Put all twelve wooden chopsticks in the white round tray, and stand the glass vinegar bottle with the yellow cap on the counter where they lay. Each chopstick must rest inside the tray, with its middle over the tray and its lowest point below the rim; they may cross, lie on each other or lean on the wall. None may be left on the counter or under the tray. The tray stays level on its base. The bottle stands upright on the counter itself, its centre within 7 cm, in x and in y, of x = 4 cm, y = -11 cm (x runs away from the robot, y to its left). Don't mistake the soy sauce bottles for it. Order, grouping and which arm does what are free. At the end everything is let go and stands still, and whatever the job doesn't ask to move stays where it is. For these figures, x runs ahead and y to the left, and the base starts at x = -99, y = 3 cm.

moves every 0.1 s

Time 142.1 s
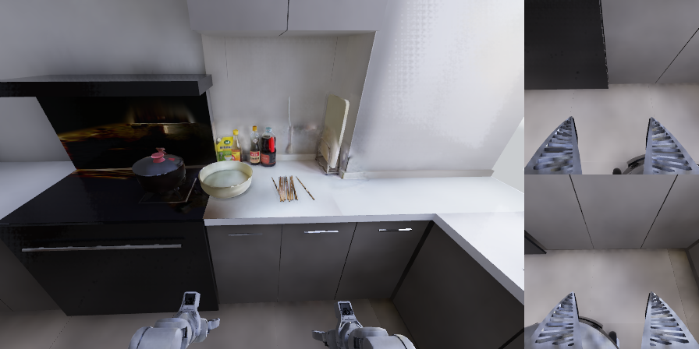C529 R560718344500588547600500502118e550609229 L442713352497586551600503501119e435609232 E500530

R510484516503501500500 L500484496503500500500 B500500498 E500498
R520470531505502500500 L500470493506500500500
R526461541506502500492 L500464488508500499500
R525460542506502500492 L499465486508500499500
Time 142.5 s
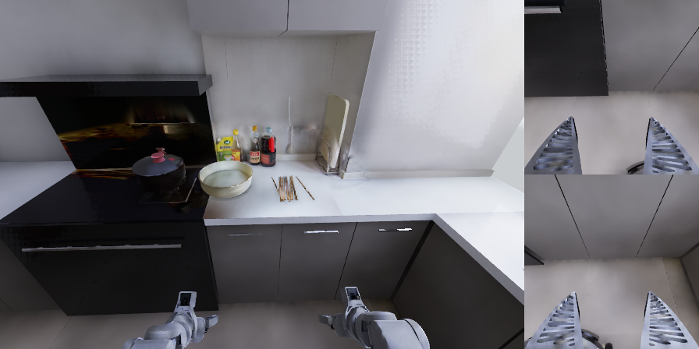C529 R567707354501585552600499499112e553609233 L442701350497581559600503501119e435607222 E500530

R526459542507502500491 L500464487508501499500
R525460542507502500500 L501463487507501499500
R525460542506502499492 L500463488507500500500
R525459542506502500495 L500463488508500500500
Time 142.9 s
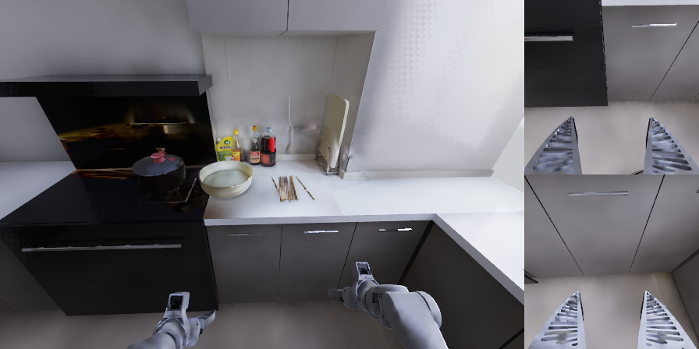C529 R577692370503581559600499496101e557610242 L442686346498574567600502501119e434603209 E500530

R525458543507501500493 L500463488508500499500
R526459542507501500500 L499463487508500499500
R525459542507502500492 L500463488508500499500
R526460541506502500495 L501463488508501499500
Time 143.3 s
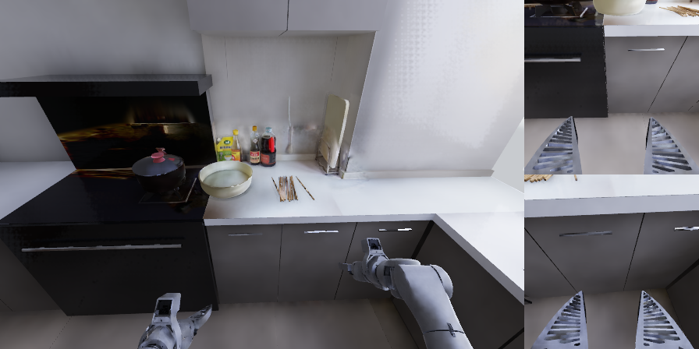C529 R586679384504576565600499494093e561609251 L441672343498567574600502501119e434597198 E500530

R524460541506502500493 L501463488508501499500
R526459542507502500500 L500463488508500499500
R525459542507502500492 L500463488508500499500
R526458542507502499495 L501463488507500499500
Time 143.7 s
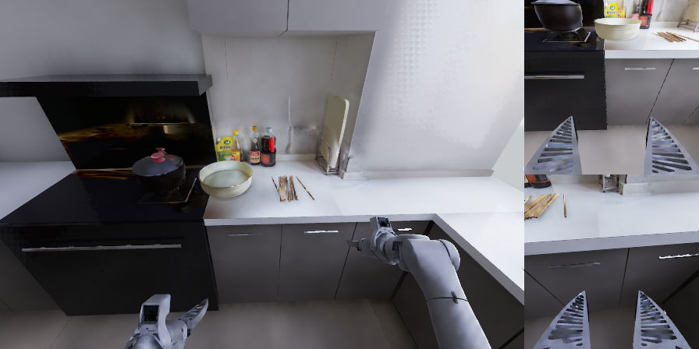C529 R597663401507570571600499491082e566606263 L442655339499557582600501500119e435588186 E500530

R525457543507502500492 L501463488507500499500
R526457543507502500495 L500462489508500499500
R517472527505501500500 L500478492505500500500
R506486511 L500493495
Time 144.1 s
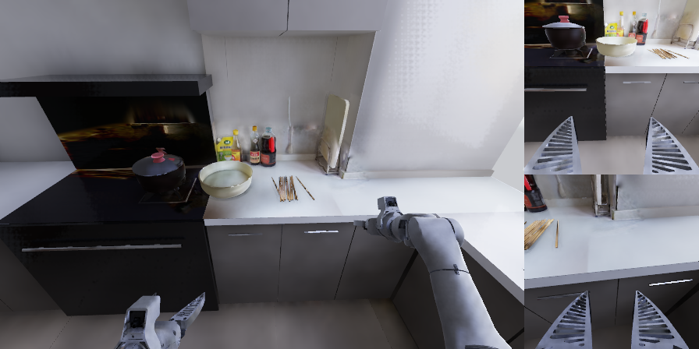C529 R605651413509564576599499489075e569603273 L442644335500550587600501500119e435581179 E500530

R500497502
R500498502
R500498501
R500498501
R501498501
R501498501
hold
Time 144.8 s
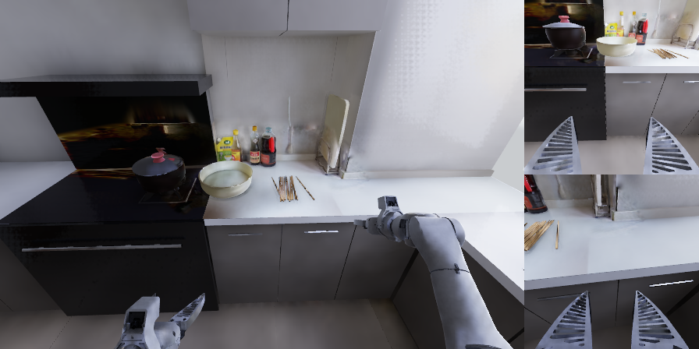C529 R605650414508564576599500489075e569603273 L442644335500550587600501500119e435580178 E500530

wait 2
B504502500
B508505500
B513507500
B516510500
B519511500
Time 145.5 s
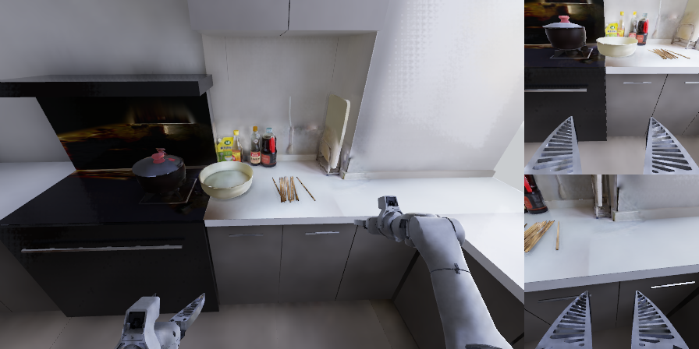C529 R608650415508564576600500490075e573603274 L445644335499550587600501501119e440581178 E500530

B519512500
B520512500
B520512500
B520512500
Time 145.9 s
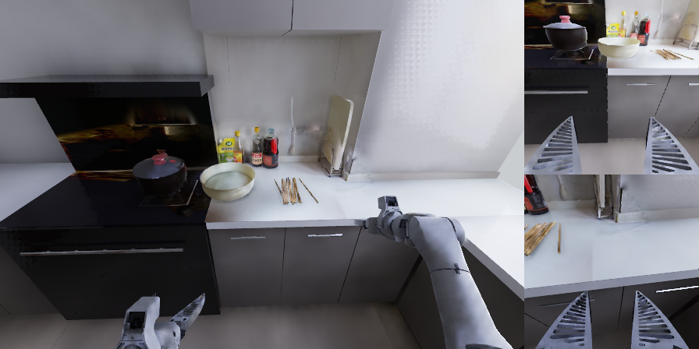C530 R608650413508564576599500489075e572603273 L445644335500550587600501500119e438581178 E500530

B520512500
B520512500
B519512500
B519512500
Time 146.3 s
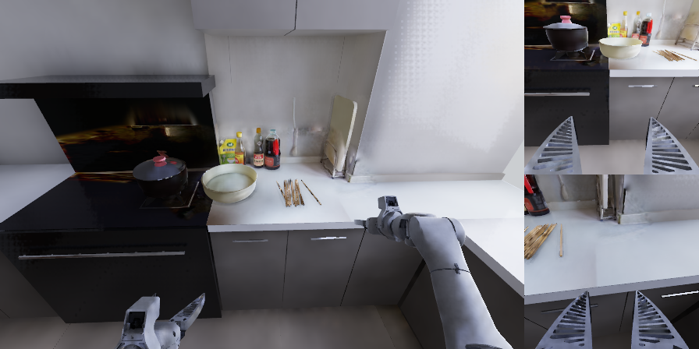C529 R606649419507564576600500491075e572601278 L444643338499550587600501501119e439579181 E500530

B519512500
B519512500
B520512500
B520512500
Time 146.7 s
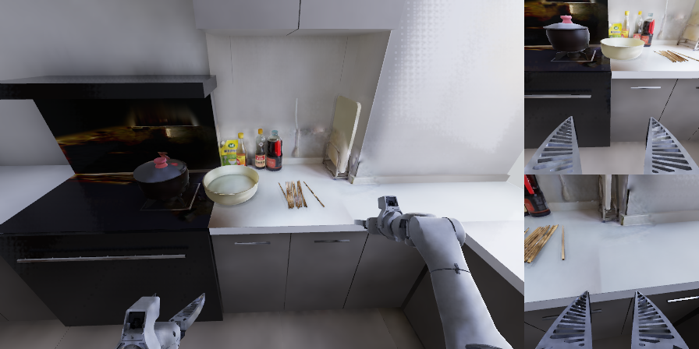C530 R607651419507564576600500491075e573603278 L445645337498550587600501502119e441581180 E500530

B520512500
B520512500
B520512500
B520511500
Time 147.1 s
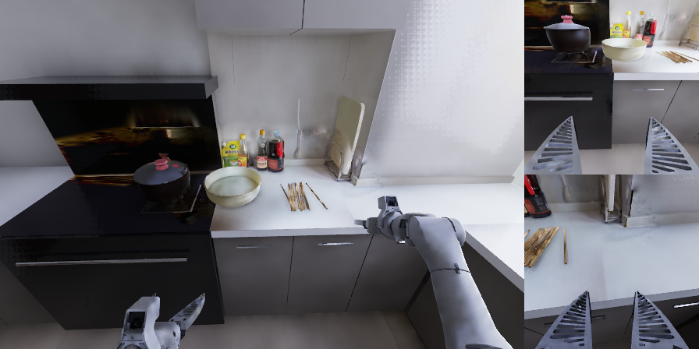C530 R604651415507564576600500490075e570604274 L441645335499550587600501501119e437582178 E500530

B519511500
B519512500
B519512500
B519512500
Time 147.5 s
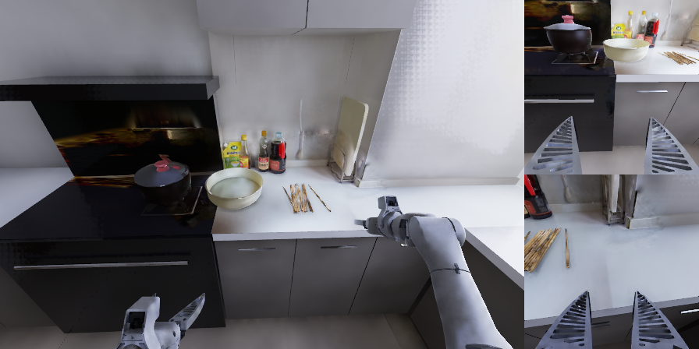C530 R603649414508564576599500490075e568601273 L440643335499550587600501500119e434579178 E500530

B520512500
B520512500
B520512500
B520512500
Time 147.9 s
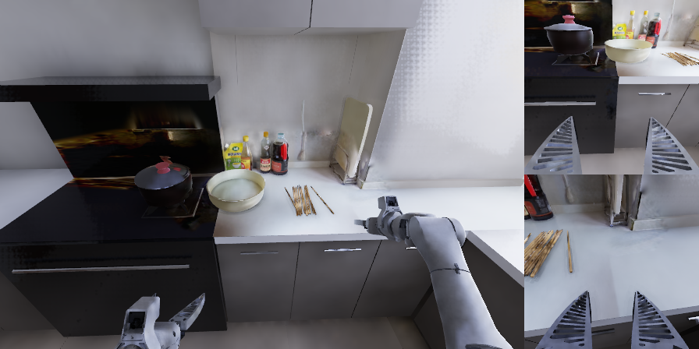C530 R605650415508564576600500490075e570603274 L442644335499550587600501501119e437581178 E500530

B520512500
B520512500
B520512500
B519512500
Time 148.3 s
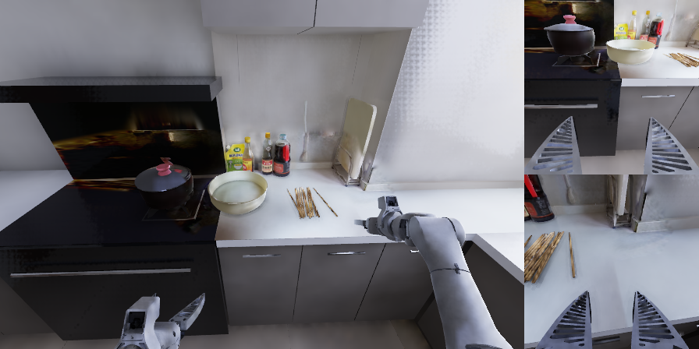C530 R604652414508564576599500489075e569605273 L441646335500550587600501500119e435582178 E500530

B519512500
B519512500
B519512500
B520512500
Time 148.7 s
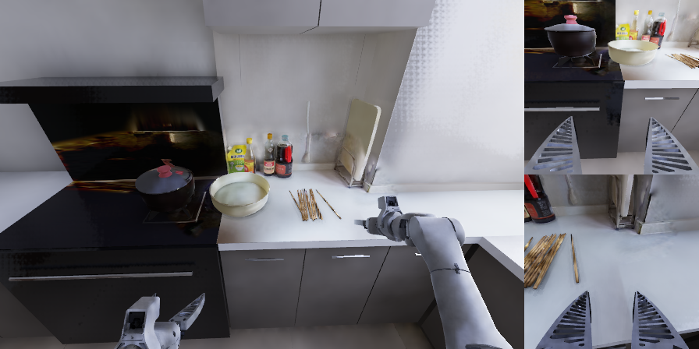C530 R601654412508564576599500490075e566607271 L438648333500550587600501500119e432585176 E500530

B520512500
B520512500
B520512500
B520511500
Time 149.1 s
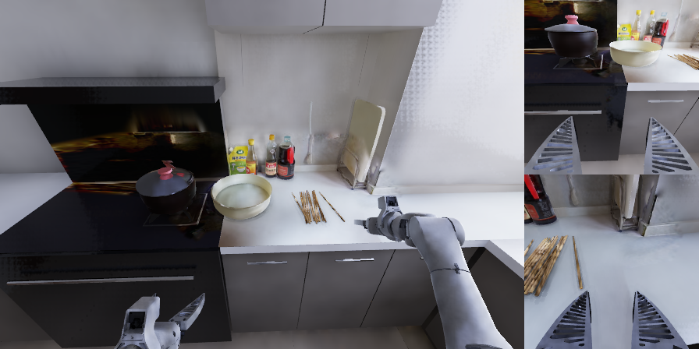C530 R606651414508564576599500489075e571604273 L443645335500550587600501500119e436581178 E500530

B520511500
B520511500
B519512500
B519512500
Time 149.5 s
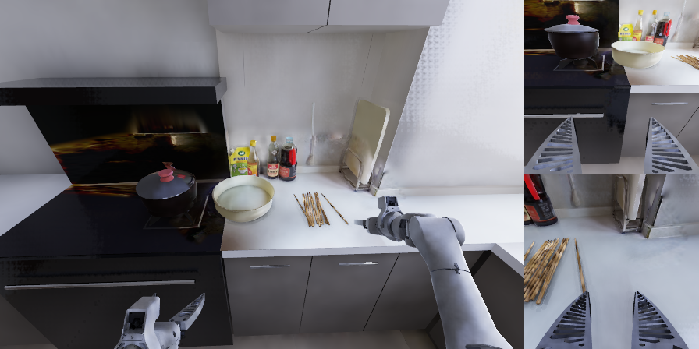C530 R603650419508564576599500489075e567602278 L439644340500550587600501500119e433580183 E500530

B519512500
B519512500
B520512500
B520512500
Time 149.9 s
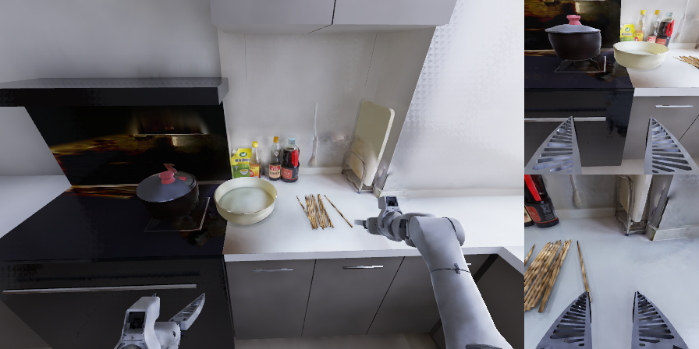C530 R606650418508564576600500490075e571603277 L443644339499550587600501501119e438580182 E500530

B520512500
B520512500
B520512500
B520512500
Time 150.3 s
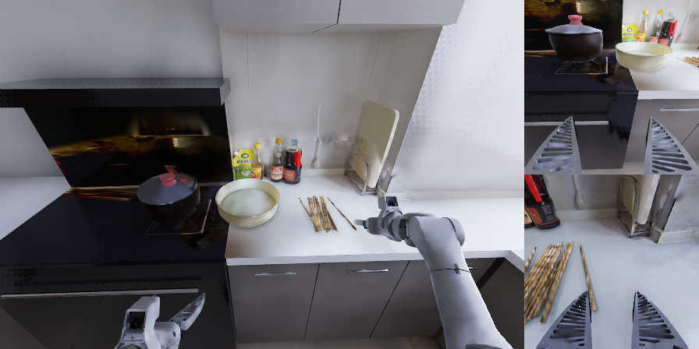C530 R604652416508564576600500490075e570605275 L441646336499550587600501501119e436582179 E500530

B519512500
B519512500
B519512500
B519512500
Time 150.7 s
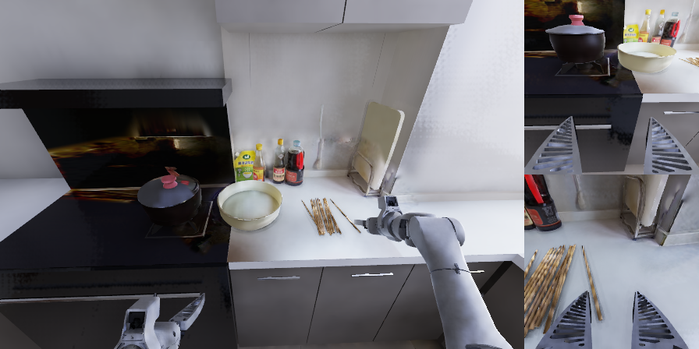C530 R605648418507564576600500491075e571600277 L443642338498550587600501501119e439578181 E500530

B520512500
B520512500
B520512500
B520512500
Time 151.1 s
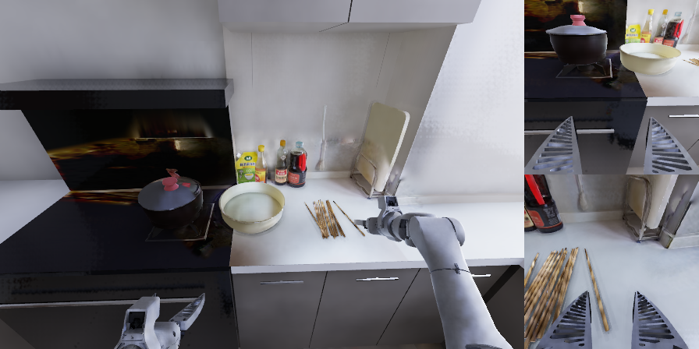C529 R606650414508564576599500489075e570602273 L443644336500550587600501500119e436580179 E500530

B520512500
B520512500
B520512500
B519512500
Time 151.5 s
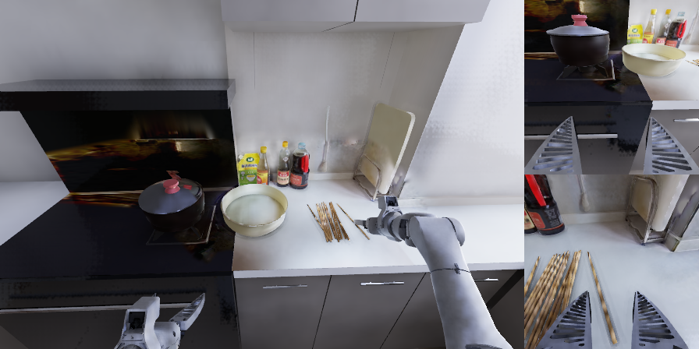C528 R604647416508564576599500489075e568599276 L441641338500550587600501500119e434577181 E500530

B519512500
B519512500
B519511500
B520511500
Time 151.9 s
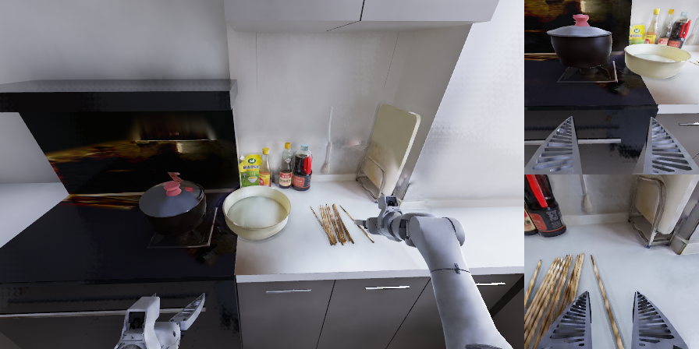C530 R606654413508564576600500490075e572607272 L444648333499550587600501501119e439585176 E500530

B520511500
B520512500
B520512500
B520512500
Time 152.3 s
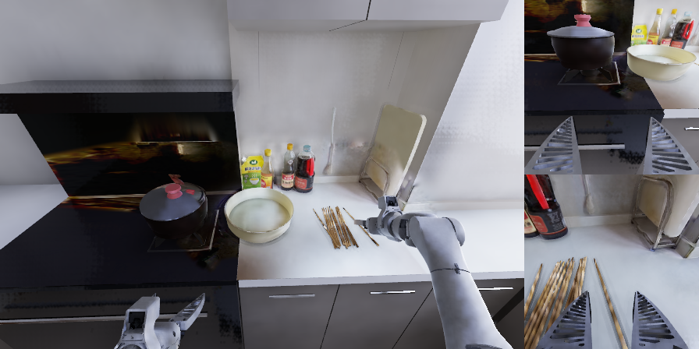C530 R608651417508564576599500489075e572604276 L444645339500550587600501500119e437582182 E500530

B520512500
B520512500
B519512500
B519512500
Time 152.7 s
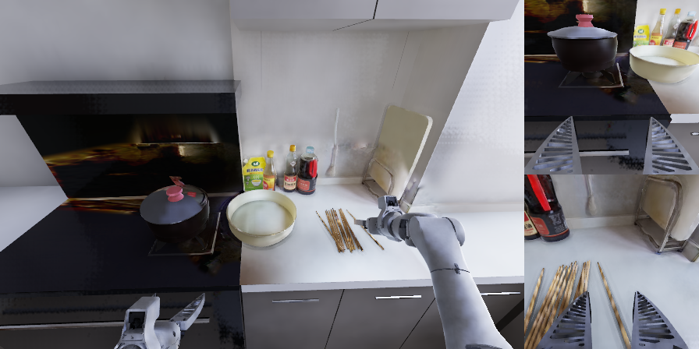C530 R606651415507564576600500491075e573603274 L444645334498550587600501502119e440581177 E500530

B519512500
B519512500
B520512500
B520512500
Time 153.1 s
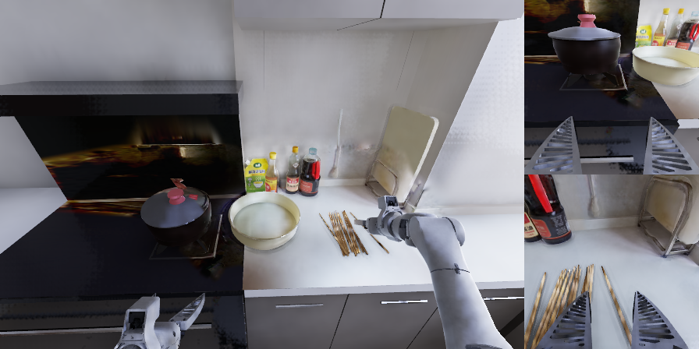C529 R607649414508564576599500490075e572602274 L444643335500550587600501500119e438580178 E500530

B520512500
B520512500
B520512500
B520512500
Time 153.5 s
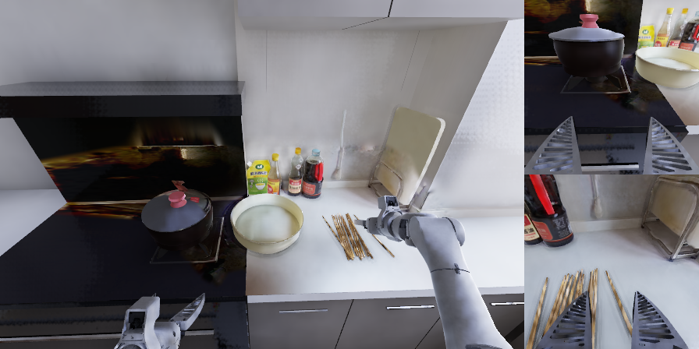C530 R606653414508564576599500489075e570605274 L442647336500550587600501500119e435583179 E500530

B519512500
B515509500
B511507500
B507504500
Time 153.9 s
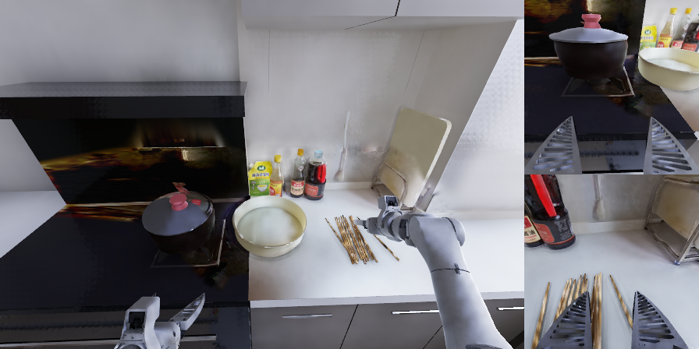C530 R607648411508564576600500490075e573601270 L445642332499550587600501501119e439579175 E500530

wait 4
R499501500
hold
R499502501
R499503501
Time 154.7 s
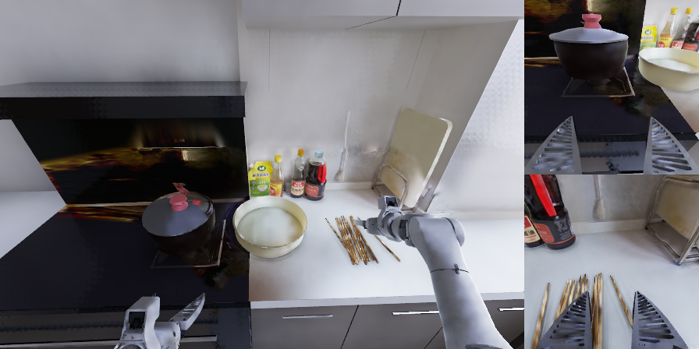C530 R608649411508564576599500490075e573601270 L445642332499550587600501501119e439579175 E500530

R499503501
R499502501500499500500
R498501501
R498501501
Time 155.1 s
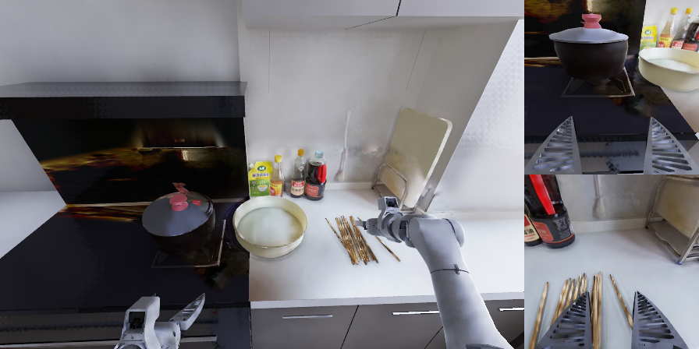C530 R608650411507564576600500490075e573601270 L445642332499550587600501501119e439579175 E500530

R497501502
R497502502
R497502502500499500500
R497502501
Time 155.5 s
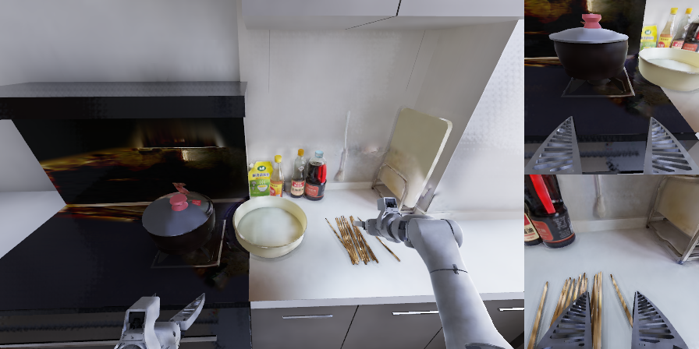C530 R608651412507564576600500491075e573601271 L445642332499550587600501501119e439579175 E500530

R497502501
R497501501500499500500
R497502501
R498502502500498500500
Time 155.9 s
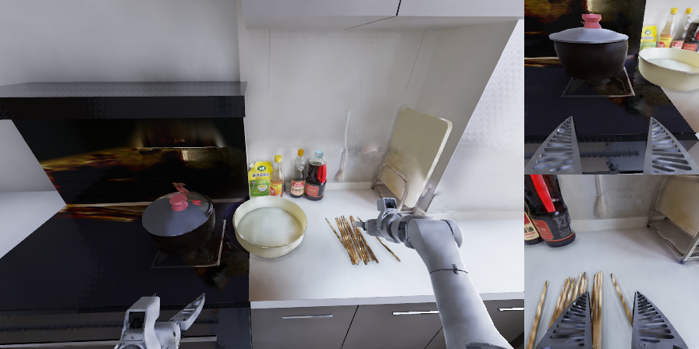C530 R607652412506564576600500492075e573601271 L445642332499550587600501501119e439579175 E500530

R497502502
R498501501
R497502501
R497502501
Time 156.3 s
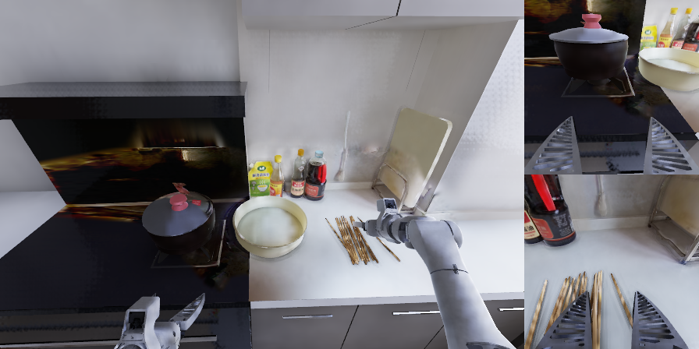C530 R608652412506564576600500492075e574600271 L445642332499550587600501501119e439579175 E500530

R496502501
R496501501
R497502501
R497503501
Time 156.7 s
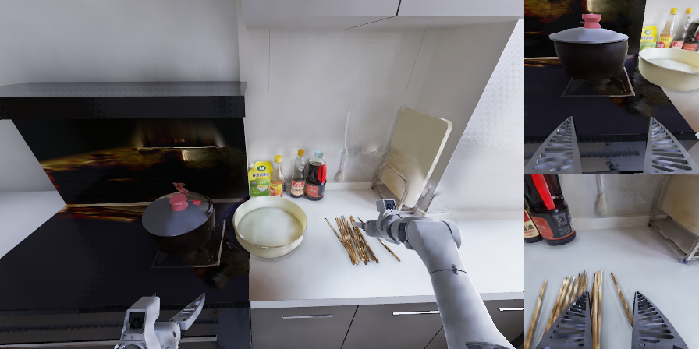C530 R608653413506564576600500492075e574600271 L445642332499550587600501501119e439579175 E500530

R497503501
R497502501
R497502500
R497502500
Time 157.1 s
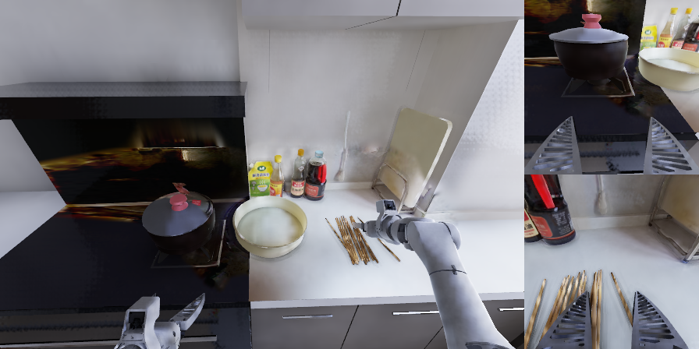C530 R608654413506564576600500492075e574600271 L445642332499550587600501501119e439579175 E500530

R497503500
R497504500
R497504500
R497504499
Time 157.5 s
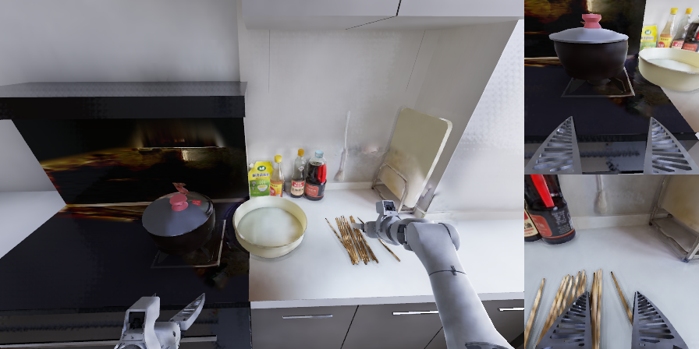C530 R608655413506564577600500492075e574600271 L445642332499550587600501501119e439579175 E500530

R497504499
R497504499
R497505499
R497505499
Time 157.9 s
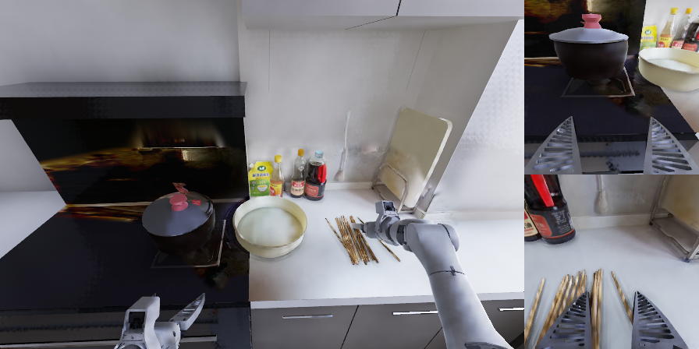C530 R607655413506564577600500492075e573601271 L445642332499550587600501501119e439579175 E500530

R497505499
R500500500
hold
hold
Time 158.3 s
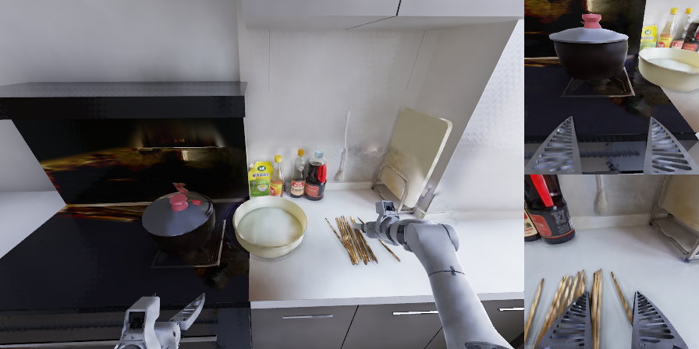C530 R608655413506564577600500493075e574600271 L445642332499550587600501501119e439579175 E500530

R498501500
R498501500500500500482
R499500499500500500482
R499500499500500500475
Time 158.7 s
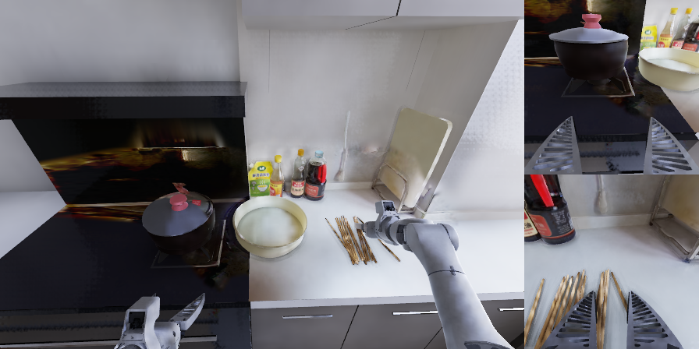C530 R607655414506564577600500493051e574600271 L445642332499550587600501501119e439579175 E500530

R499500499500500500485
R499502499500500500486
R500503499
R500503500
